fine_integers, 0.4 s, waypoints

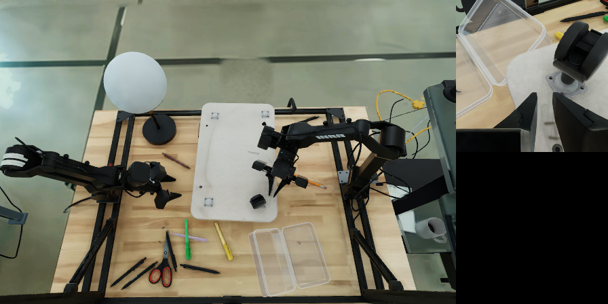R -37 -142 129, -77 33 -55, 42 90 -5, 11. L 21 214 32, 10 -78 -62, 86 38 -35, 80. Camera -315 0 1023, 44 1 -90, -1 -100 -1
-3698,-14160,12912,-4957,-20988,-1999,1145,2104,21366,3179,11606,21544,-9687,7980

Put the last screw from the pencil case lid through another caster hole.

-7452,-17018,13435,-1417,-24455,157,1086,2109,21373,3171,11609,21541,-9680,7980
